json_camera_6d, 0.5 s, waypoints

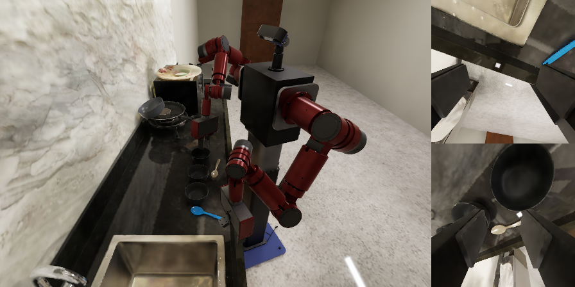R -60 8 1072, -8 89 44, 62 -30 72, 38. L 67 294 723, 4 82 58, -37 -53 77, 78. Camera 730, 0 -83 -56
{"right": {"position": [-0.060, 0.008, 1.072], "rotation": [-0.780, -0.334, 0.529, 0.621, -0.302, 0.724], "gripper": 0.038}, "left": {"position": [0.067, 0.294, 0.723], "rotation": [-0.929, 0.244, -0.278, -0.367, -0.526, 0.767], "gripper": 0.078}}

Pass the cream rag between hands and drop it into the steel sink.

{"right": {"position": [-0.047, -0.056, 1.123], "rotation": [-0.268, -0.567, 0.779, 0.963, -0.129, 0.237], "gripper": 0.049}, "left": {"position": [0.067, 0.294, 0.723], "rotation": [-0.929, 0.244, -0.278, -0.367, -0.526, 0.767], "gripper": 0.078}}
